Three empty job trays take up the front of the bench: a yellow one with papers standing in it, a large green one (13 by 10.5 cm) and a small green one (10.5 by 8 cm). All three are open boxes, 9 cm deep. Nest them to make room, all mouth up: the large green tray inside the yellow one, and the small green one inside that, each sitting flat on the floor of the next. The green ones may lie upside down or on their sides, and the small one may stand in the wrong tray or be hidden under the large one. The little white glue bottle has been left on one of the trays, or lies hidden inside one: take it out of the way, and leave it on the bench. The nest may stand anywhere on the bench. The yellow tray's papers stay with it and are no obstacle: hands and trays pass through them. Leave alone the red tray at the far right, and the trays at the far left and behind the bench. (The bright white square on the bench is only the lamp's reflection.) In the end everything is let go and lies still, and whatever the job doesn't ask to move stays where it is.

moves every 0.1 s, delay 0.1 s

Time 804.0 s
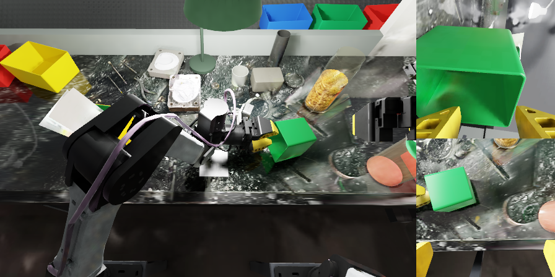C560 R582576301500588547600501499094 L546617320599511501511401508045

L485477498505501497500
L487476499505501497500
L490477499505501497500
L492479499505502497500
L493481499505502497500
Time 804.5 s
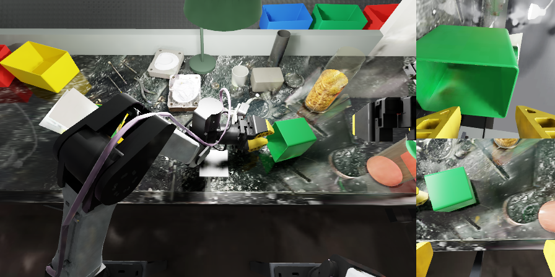C560 R582576301500588547600501499094 L544616320599511502511401508045

L493482499505502497500
L494482499505501497500
L495483500505501497500
L497488499504501498500
L499495499
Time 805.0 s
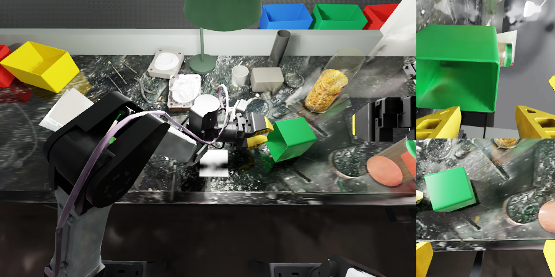C560 R582576301500588547600501499094 L542611319600508501508400505045

hold
L500503500
L500503500
L500502500
L500502500
L500502501
L500502501
L500502501
L500502500
L500502501
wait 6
L509502500
L517502500
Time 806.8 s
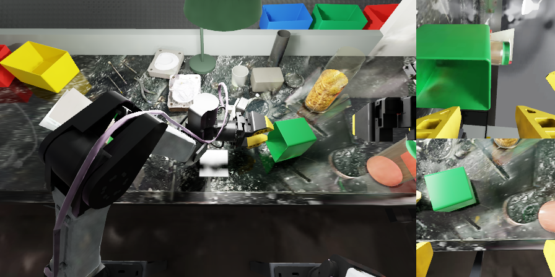C560 R582576301500588547600501499094 L542610319600508500508400503045

L521502501
L523504501
L521510499
L518513499
L515512500
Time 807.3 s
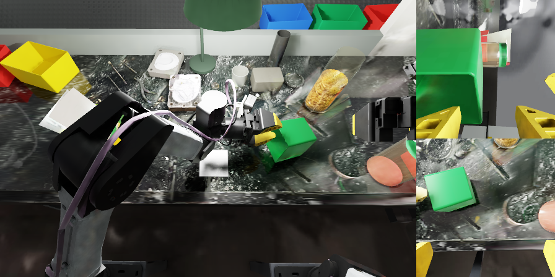C560 R582576301500588547600501499094 L547608320600507500507400501045

L514510500
L515509500
L515509499
L513510499
L510510499
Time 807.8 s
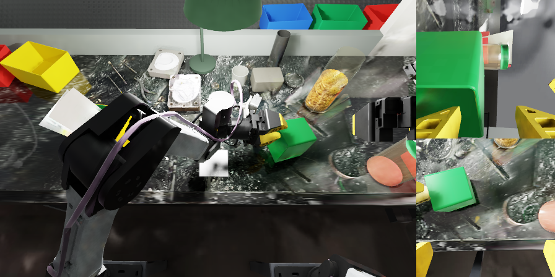C560 R582576301500588547600501499094 L551609320600507500507400501045

L507509499
L506509500
L506508499
L506509499
L505507499
